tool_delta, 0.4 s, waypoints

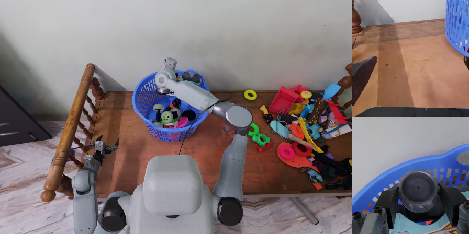R -8 788 835, 8 61 79, 97 13 -19, 47. L -356 1002 514, 19 27 95, 98 0 -19, 101. Camera 1152, 2 84 55, 100 -3 0

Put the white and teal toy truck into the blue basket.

R419471620499490506454
